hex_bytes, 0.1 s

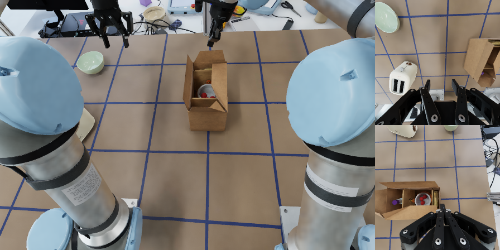R 42 536 649, -26 97 2, 8 0 100, 0. L -270 452 570, -2 95 -30, 100 0 -8, 62. Camera 775, -7 87 49, 100 8 0

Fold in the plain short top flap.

80D841818800800800FFF8008008008008008004BD
